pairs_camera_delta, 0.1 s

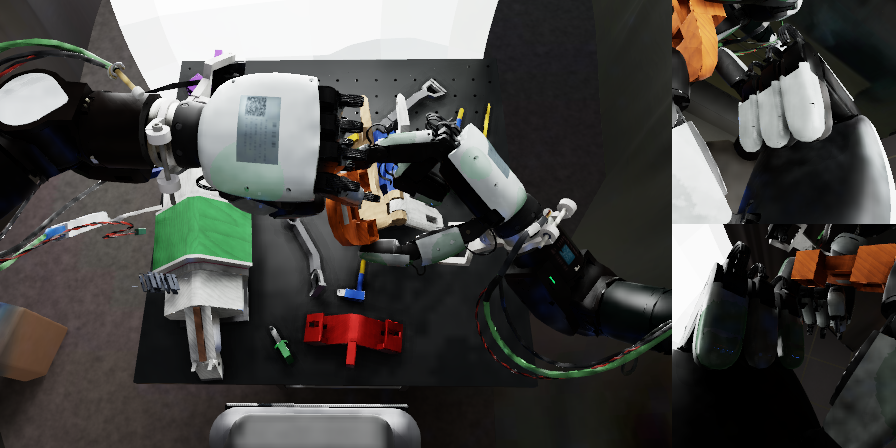R 26 -18 532, -94 22 -27, 20 97 11, 69, tips 38 118 70, 42 26 81, 23 76 1, 39 72 -12, 53 71 -25. L -2 -22 499, 43 68 60, 86 -12 -49, 21, tips 34 -96 75, 36 -53 81, 15 -76 10, 30 -76 -4, 44 -76 -15. Camera 700, -3 -39 -92

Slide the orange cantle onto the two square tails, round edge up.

R: position x=+0 y=+0 z=+0 rotation rx=-0.1 ry=+0.0 rz=+0.0 grip=-15 thumb thumb_x=+0 thumb_y=+0 thumb_z=+0 index index_x=+0 index_y=+0 index_z=+0 | L: position x=+3 y=+6 z=+5 rotation rx=-0.2 ry=-0.1 rz=+0.2 grip=+6 thumb thumb_x=+0 thumb_y=+0 thumb_z=+0 index index_x=+0 index_y=-1 index_z=+0
